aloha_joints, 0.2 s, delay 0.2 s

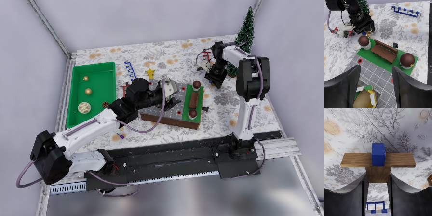R joints 1 122 92 -61 -2 -54, 382 -321 29, 0 3 -100, 82 -57 -2, 30. L joints -53 71 50 8 19 18, 214 -45 248, 30 -93 -21, -94 -25 -23, 54. Camera -167 44 881, 46 -3 -89, -11 -99 -2
[-0.923, 1.242, 0.870, 0.140, 0.340, 0.307, 0.63, 0.015, 2.128, 1.610, -1.060, -0.027, -0.943, 0.35]

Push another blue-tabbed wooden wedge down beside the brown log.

[-0.937, 1.233, 0.882, 0.143, 0.333, 0.309, 0.63, 0.038, 1.823, 1.642, -1.314, -0.309, -1.161, 0.00]
